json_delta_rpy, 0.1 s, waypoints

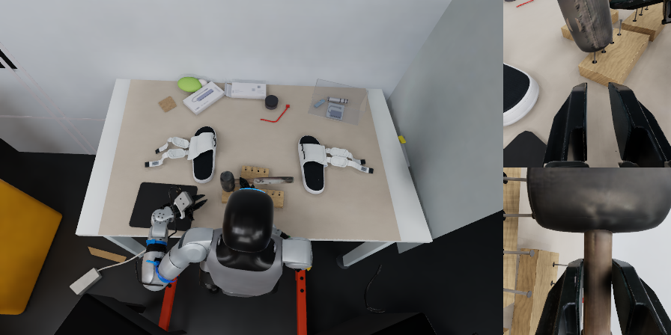R 277 50 91, 83 52 -18, 16 9 98, 20. L 198 183 78, 63 -72 -29, -77 -63 -11, 16. Camera -175 -16 1037, 48 3 -88, 10 -99 2

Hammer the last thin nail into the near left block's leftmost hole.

{"right": {"position": {"x": -0.2, "y": 2.0, "z": 14.0}, "rotation": {"roll": 3.1, "pitch": -5.9, "yaw": -0.1}, "grip": 0.00}, "left": {"position": {"x": -1.3, "y": 2.3, "z": 2.7}, "rotation": {"roll": 0.2, "pitch": 0.1, "yaw": 0.2}, "grip": 0.20}}
